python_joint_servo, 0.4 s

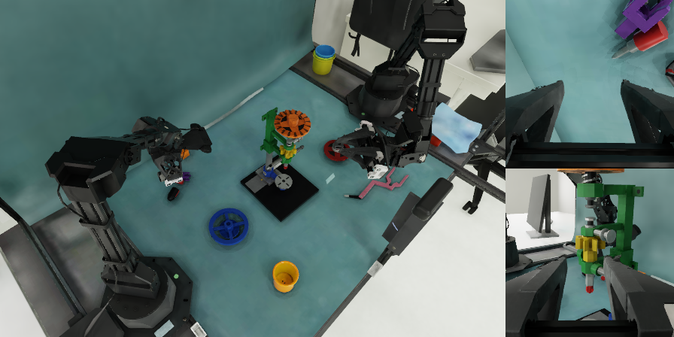R joints 44 22 37 -102 99 147, -95 -83 196, 63 74 25, 76 -65 3, 27. L joints 38 7 34 27 46 34, 267 235 48, 33 11 -94, -92 27 -29, 45. Camera -332 450 824, 43 -42 -80, -69 -72 0
right.servo_j([0.775, 0.381, 0.652, -1.780, 1.736, 2.564])
right.gripper.move(0.027)
left.servo_j([0.667, 0.116, 0.590, 0.475, 0.797, 0.597])
left.gripper.move(0.045)

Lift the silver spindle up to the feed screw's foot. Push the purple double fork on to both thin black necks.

right.servo_j([0.670, 0.435, 0.806, -1.945, 1.620, 2.770])
right.gripper.move(0.026)
left.servo_j([0.546, 0.168, 0.512, 0.546, 0.946, 0.734])
